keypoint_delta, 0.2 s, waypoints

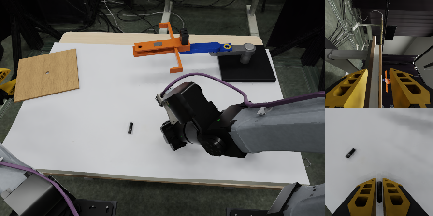R 9 520 309, -37 77 51, 83 4 55, 8. L -533 557 540, 52 1 86, -2 -100 2, 40. Camera 556, -2 81 58, 100 3 0

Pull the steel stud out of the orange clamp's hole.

R505502498510496514497495504 L500500500500496500500505500
